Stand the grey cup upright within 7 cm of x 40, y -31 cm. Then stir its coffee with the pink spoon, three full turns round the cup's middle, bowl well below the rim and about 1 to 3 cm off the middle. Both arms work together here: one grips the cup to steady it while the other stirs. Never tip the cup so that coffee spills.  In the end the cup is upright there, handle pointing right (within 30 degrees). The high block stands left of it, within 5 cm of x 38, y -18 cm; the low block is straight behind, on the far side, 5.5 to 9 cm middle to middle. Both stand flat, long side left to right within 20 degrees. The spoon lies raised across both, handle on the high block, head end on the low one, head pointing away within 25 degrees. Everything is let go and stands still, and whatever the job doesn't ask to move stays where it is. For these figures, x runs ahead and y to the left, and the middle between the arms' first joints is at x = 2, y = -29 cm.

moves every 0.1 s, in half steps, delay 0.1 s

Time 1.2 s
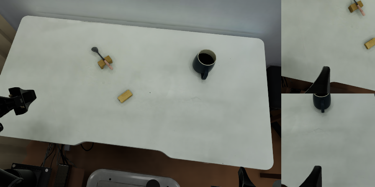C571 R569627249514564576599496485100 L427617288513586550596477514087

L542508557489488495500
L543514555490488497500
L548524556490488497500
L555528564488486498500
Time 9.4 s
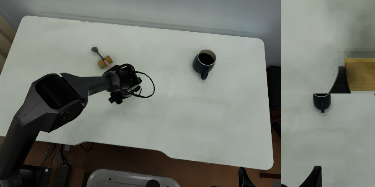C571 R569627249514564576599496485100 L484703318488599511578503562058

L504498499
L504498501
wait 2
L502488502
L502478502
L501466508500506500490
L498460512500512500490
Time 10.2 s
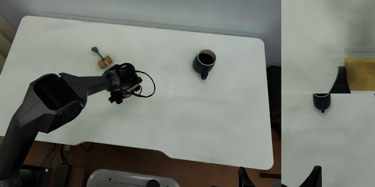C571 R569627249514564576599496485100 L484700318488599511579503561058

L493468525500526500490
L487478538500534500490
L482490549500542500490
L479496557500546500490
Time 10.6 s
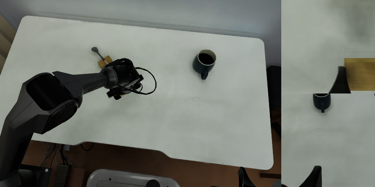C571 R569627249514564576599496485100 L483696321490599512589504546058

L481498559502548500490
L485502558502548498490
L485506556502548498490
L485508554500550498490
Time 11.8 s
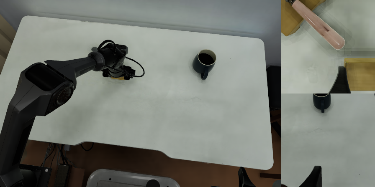C571 R569627249514564576599496485100 L476704339498599513599504487058

R498498516498498500462 L505532507
R496496533496496501462 L505522507
R492496560492494501475 L503514510
R488496580490492501494 L503510510
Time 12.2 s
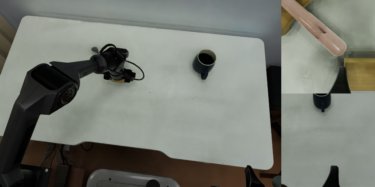C571 R569627252513566574599496486063 L477708338499599512599503486058

R488498580492492501500 L503508508
R489502584494492501500 L503508508502498500523
R491506588494492501500 L501508506502498500523
R492506580494494501500 L501508506502498500519
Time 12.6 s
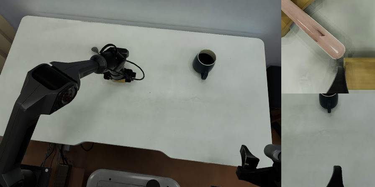C571 R567628265508571570600497491063 L477708339499599513599503487077

R492510582496496501500 L500508502
R495512583498498500500 L500506502
R495512587500498500500
R495514589500496500500
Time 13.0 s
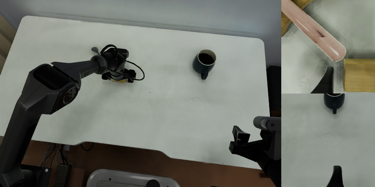C571 R566632277506575566600498493063 L477710339499599513599503488080

R498518591
R496524591502496502500
R497514567
R499518567 L500492502
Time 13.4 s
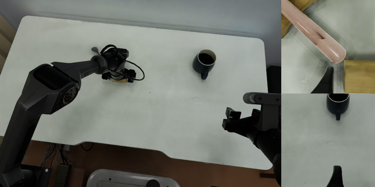C571 R565636289505576564600498495063 L477710339499599513599503488080

R501528570502500500500 L498482502
R501532583 L498476502500498500500
R500522563 L498478500
R500526563 L495470505500492500500
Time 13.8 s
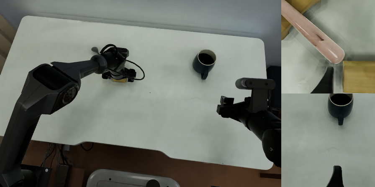C571 R565643300505577563600499494063 L477708340500599514599502488080

R501532568 L489466507500488500500
R502544578 L485460512500484500500
R502528560 L487466510500486500500
R502532558506498499500 L482470516500482502500
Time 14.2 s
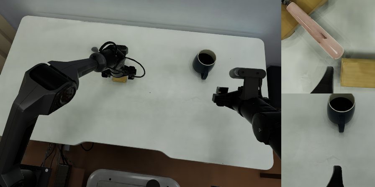C571 R565650309505578563600499494063 L477704341499599515600502493080

R500540561506500499500 L477474521502476502500
R501552570506500499500 L471474528502472502500
R501536554506500499500 L475480521500478502500
R503536554508500497500 L475480521500476502500
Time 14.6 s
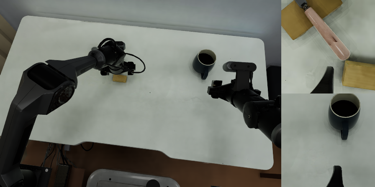C571 R565658317504577563600499495063 L476701344497599516600502505080

R505544556510502497500 L473480522500474502500
R506556564510502497500 L471482524500470502500
R504540548508500497500 L474488517500478502500
R502542548508498497500 L472488518500476502506
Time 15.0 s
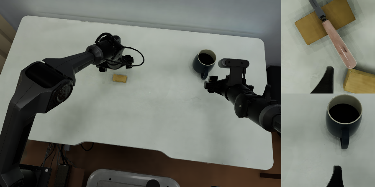C571 R566667325506576565600498493063 L474698348495598517598501518080

R502546548508500497500 L470490518499474504506
R500552550510500497500 L468488520499472504500
R501538538508500497500 L474492514498478502500
R500528534508500497500 L470490516498474502500
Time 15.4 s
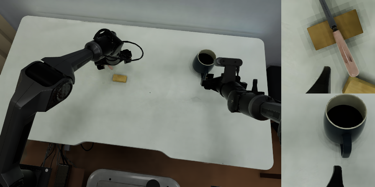C571 R567676330507575566600497492063 L472697351493598518595502530085

R502522530508498497500 L466488520500470502500
R501520526508498499500 L468488520501470504500
R500510518506498499500 L468488518499472504500
R498502512 L470492514499476504500
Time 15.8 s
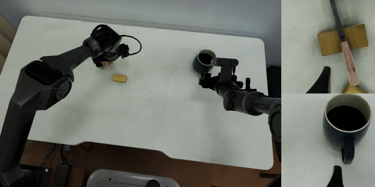C571 R567680333507574567600497492063 L469695355490598518590501543085

R498496512 L471494512498478502500
R497494510 L475494511498480502500
R497496508 L477494509498484502500
R499496508 L477494507498484502500
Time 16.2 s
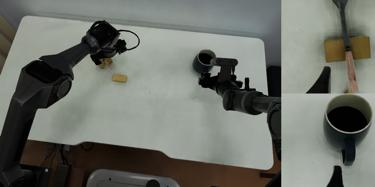C571 R567680334507573568600497492063 L467694357488598518585501552085

R499496506 L477494507499484504500
R499498504 L479496507497486504500
L482498502496492502500
L484500498496496502500
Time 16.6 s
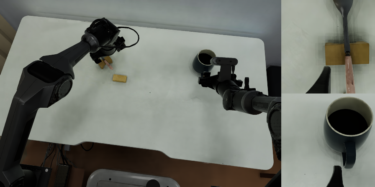C571 R567679334507572569600497493063 L467693358487598517582501557085

L485502496
L487500496
L485502496
L487502496
L492500497
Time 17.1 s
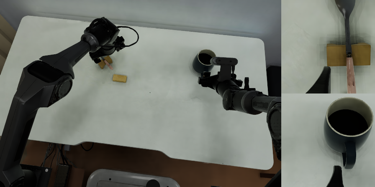C571 R567679334507572569600497493063 L466693359486598517582502558085

L496500497
hold
hold
hold
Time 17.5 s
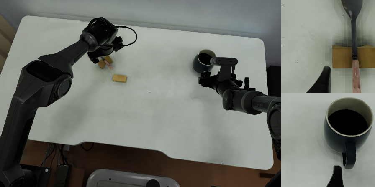C571 R567679334507572569600497493063 L464693358485598516581503558085

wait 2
R499508508500500500493 L500512500
R498518514500500500493 L496524499
R496540531 L492550499
R493556543 L486574500502498500500
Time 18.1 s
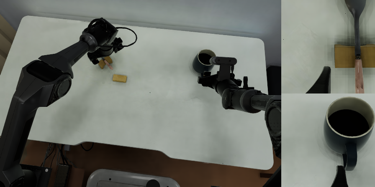C571 R567682337507572569600496493056 L464695357485598515581504558085

R494562547 L486578500
R495558543 L486568502
R498542531 L492546503
R499534522 L497528506
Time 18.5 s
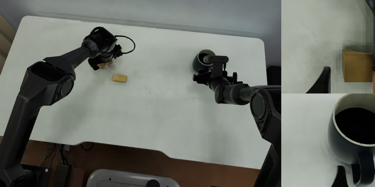C571 R565693343506573568600496495056 L462706356485598514581504559085

R502530516 L499520508
R504520512 L499516506
R503514508 L499510506
R503510506 L501506508
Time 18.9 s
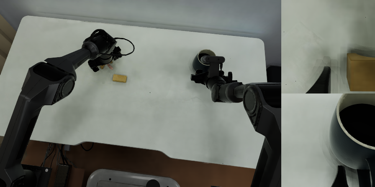C571 R565697345506573568600496495056 L461708356484598514581504559085

R502504504502502500472 L501504508502500498485
R502502502500502500472 L501504508502500498485
R502500502500502500484 L501504508502500500491
L503504506
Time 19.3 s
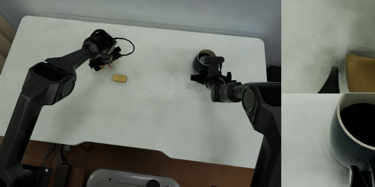C571 R565698346506572569600496495029 L462708357485598514581504559071

L502502504
hold
hold
R502500498500502500471 L500498502502500500460
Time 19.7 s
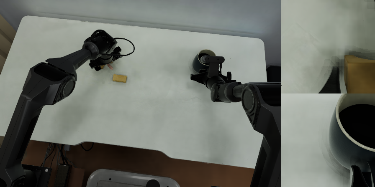C571 R565698346507572569600497494029 L462708357485598515581504559070

R500500498500500500471 L498500502500500500460
R500500500500500500483 L498500500500500500460
R500500498500500500483 L498500498500500500460
R500500500500500500483 L500500498500500500460
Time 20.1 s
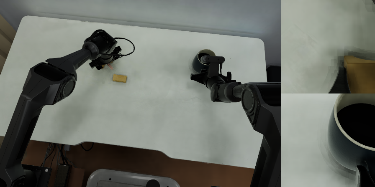C571 R565698346507572569600497493018 L462708357485598515581503559058

R500496500 L500496498
R500492500 L498490498
R500482500 L498480498
R500474498 L500472498
R500470498 L500468500
